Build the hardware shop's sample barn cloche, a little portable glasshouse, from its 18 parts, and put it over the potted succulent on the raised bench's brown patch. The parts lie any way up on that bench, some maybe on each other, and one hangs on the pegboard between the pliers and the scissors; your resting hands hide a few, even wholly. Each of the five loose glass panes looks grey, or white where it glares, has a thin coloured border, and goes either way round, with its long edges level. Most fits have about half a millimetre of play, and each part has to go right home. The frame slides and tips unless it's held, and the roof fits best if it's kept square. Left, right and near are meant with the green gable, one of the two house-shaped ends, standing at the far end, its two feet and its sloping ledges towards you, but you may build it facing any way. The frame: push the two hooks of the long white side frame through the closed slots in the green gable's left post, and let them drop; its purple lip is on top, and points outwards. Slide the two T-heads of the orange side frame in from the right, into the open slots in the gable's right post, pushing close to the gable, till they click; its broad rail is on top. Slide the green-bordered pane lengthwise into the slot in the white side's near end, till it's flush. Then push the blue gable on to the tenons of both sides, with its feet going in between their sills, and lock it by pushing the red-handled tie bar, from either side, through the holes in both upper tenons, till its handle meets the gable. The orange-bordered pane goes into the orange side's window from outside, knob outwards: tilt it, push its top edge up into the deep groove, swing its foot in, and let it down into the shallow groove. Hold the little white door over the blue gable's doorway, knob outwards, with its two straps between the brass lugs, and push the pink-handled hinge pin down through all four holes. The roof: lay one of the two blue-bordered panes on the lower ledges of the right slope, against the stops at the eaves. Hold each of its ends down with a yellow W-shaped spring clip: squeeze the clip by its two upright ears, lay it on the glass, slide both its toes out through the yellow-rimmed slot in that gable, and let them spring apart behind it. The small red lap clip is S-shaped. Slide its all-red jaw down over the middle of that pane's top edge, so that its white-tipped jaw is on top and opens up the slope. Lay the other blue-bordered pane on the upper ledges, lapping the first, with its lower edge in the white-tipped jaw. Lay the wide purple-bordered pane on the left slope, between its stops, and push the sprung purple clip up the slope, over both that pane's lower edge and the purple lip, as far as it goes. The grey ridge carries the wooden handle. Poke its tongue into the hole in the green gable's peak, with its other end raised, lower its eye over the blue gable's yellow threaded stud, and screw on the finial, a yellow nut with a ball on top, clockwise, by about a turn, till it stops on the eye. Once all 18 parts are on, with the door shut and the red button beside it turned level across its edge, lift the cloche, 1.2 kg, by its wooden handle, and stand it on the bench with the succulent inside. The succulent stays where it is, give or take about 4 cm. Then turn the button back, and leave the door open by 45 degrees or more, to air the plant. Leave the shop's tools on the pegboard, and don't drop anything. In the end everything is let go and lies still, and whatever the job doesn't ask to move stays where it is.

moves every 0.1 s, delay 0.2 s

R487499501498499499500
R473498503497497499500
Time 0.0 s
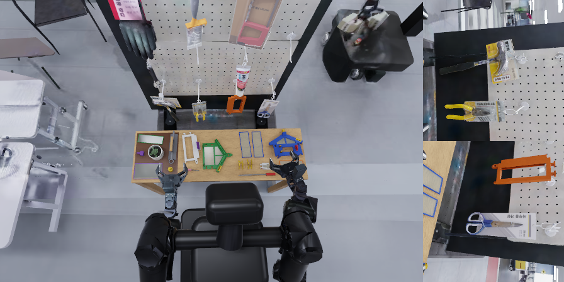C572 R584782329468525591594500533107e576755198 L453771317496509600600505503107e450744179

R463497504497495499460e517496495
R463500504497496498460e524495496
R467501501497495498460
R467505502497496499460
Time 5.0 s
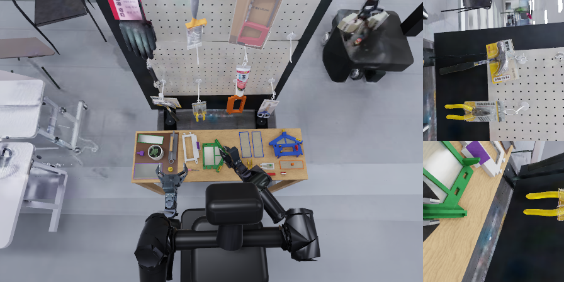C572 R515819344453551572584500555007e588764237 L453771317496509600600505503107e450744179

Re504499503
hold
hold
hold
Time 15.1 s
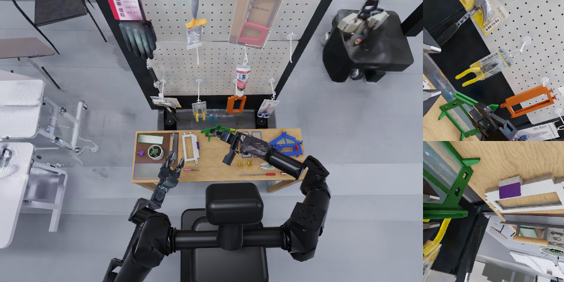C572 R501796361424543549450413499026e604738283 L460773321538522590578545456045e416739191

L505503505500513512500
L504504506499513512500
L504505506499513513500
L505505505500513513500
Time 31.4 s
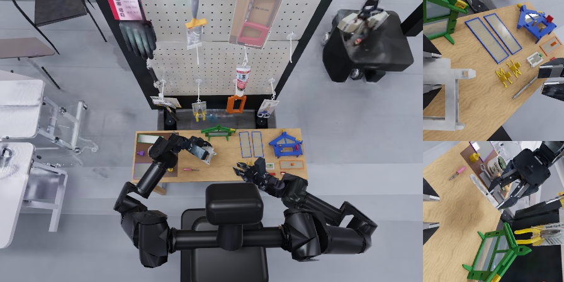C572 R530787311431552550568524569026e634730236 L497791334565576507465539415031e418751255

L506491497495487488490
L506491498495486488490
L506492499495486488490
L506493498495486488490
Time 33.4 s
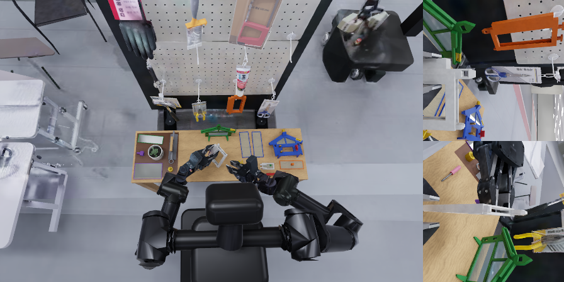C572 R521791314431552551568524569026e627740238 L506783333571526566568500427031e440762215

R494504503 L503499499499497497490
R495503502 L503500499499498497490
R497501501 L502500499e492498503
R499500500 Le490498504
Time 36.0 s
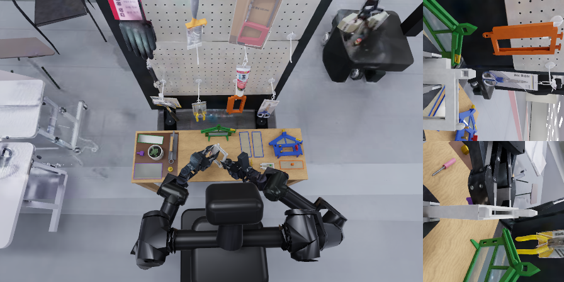C572 R514797319432552551569523569012e618748241 L507783333570524567570497429031e437761216

R499500500500500500489
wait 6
L500500500500500500514
L500500500500500500512
L500500500500500500511
hold
hold
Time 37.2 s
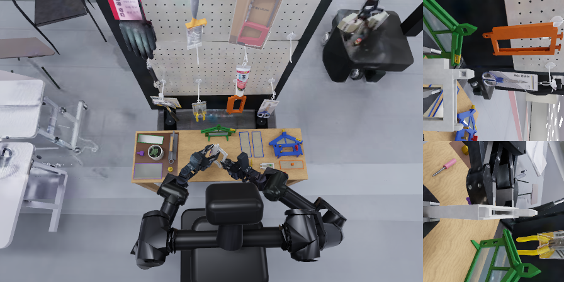C572 R514797319432552551569523569012e618748241 L507783333570524568570497429041e437761215

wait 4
L496498496
L493497493
L491498493
L494499496e488496498
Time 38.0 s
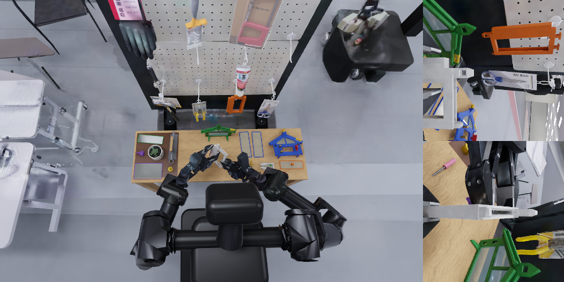C572 R514797319432552551569523569012e618748241 L506782331570524567570497429042e435761215

L495500496e488496500
L495499495
L495499495
L494499496
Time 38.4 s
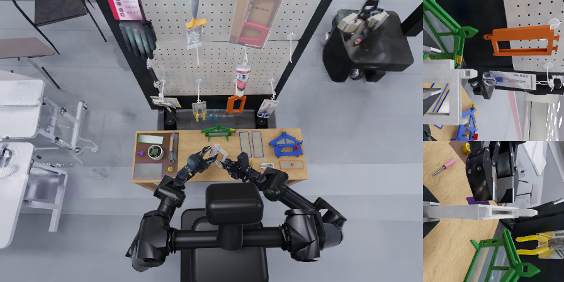C572 R514797319432552551569523569012e618748241 L504781329570524567570497428042e432759213

L494499495
L496499497
L498500499
hold
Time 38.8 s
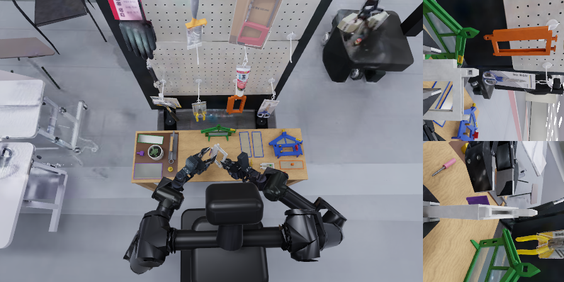C572 R514797319432552551569523569012e618748241 L502781328570524568570497429042e431758211

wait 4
L495499496
L490497492500501501500
L491496494501502502500
L494496498502502503500
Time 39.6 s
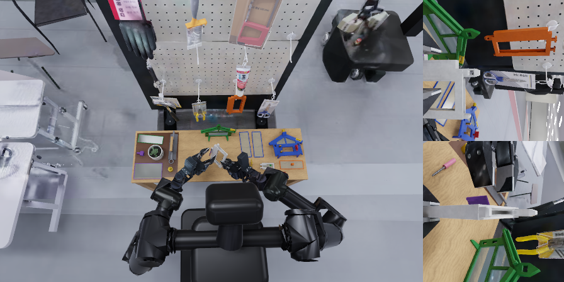C572 R514797319432552551569523569012e618748241 L500780326570524567570497428042e429757210

L495496499503505504482
L494495500504507506482
R500495501504497500490 L491492503506509508487
R499491502507494499490 L490491502508512510500
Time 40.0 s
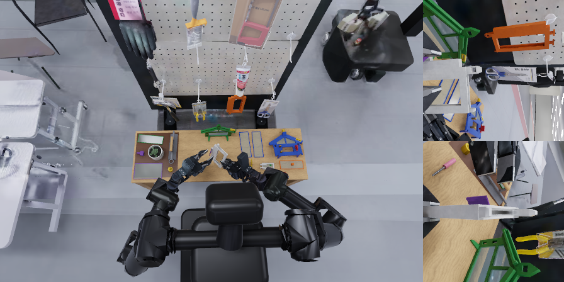C572 R514796319431552551568522569012e619748242 L497779325574527561562505422026e422754212

R497488501510491497490 L489493503508512511500
R496485501512489497490 L489497503508512511500
R496486502512489497490 L489500503508513511500
R497488502512489497490 L488502503507513511500
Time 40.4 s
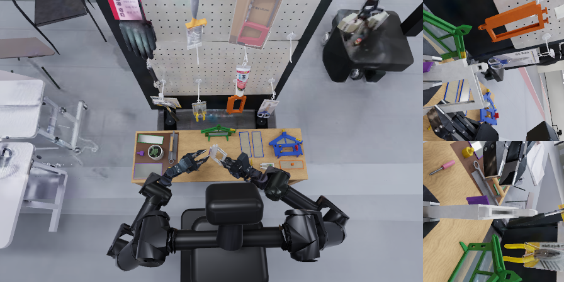C572 R513791320427546550560511579012e621746244 L494776325579533551547521414024e415751218

R496491501512489497490 L489503502507512511500
R497495502512490497490 L489504502508512511500
R497496502512489497490 L490507502507513511500
R498497502512489497490 L489509503507513511500
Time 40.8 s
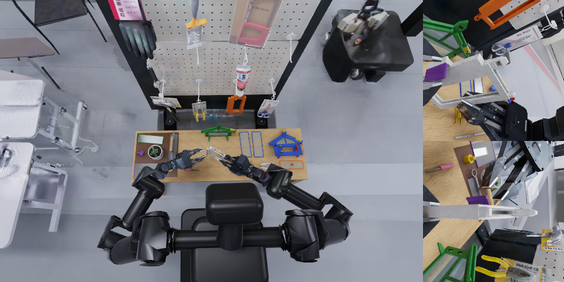C572 R511787321420540545547493588012e623743247 L489778325582541539525536410024e407747225

R498498503512489497490 L489511502507512510500
R498500502512489497490 L489513502507512510500
R498502503512490497490 L492512502505509508500
R498504502512490496490 L494509503504506506500
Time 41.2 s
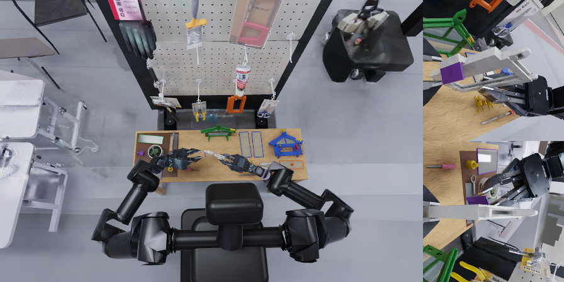C572 R510785323414534537529472592012e623742250 L484782325581552528499547412024e403744232

R497506502512489497490 L498508501503505504500
R497507503512489497490 L500507502502503503500
R499507503508493497490 L503506502
R499504502504497499490e495505501 L506505502
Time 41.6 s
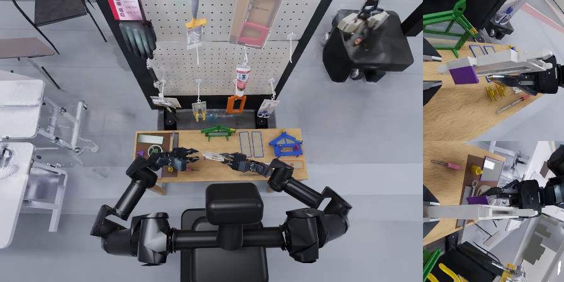C572 R509786323410531530514456589012e622743253 L483785325579556525492550414024e403743235

R498503500503497500490e495505499 L507505502
R499503501503497499490 L507504502
R500503502503498499490 L506504502
L504503502
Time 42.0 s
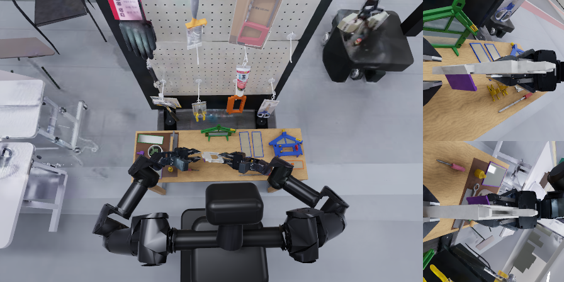C572 R509787324409531527509451587012e620744254 L486787326579556524491550414024e404745236

L502501502
hold
hold
hold
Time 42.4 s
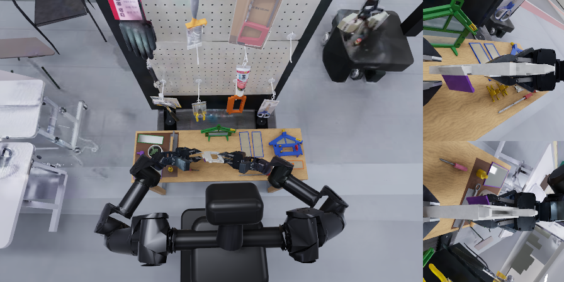C572 R509788324409530527508450586012e620744254 L487788326579556524491550414024e405746237

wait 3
L505504501500501500500
L509507503
L507505501
L505503501
L506504502
L507505501
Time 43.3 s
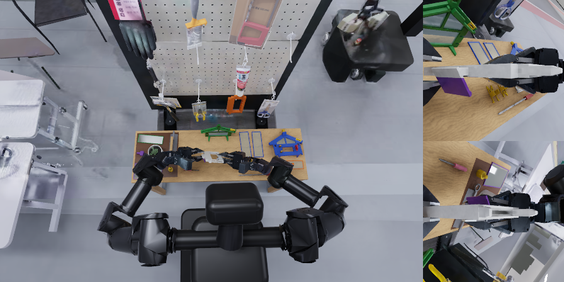C572 R509788324409530527508450586012e620744254 L489790327579556524490550414024e407747238

L506504501
L505503501
L505503502
L505504502
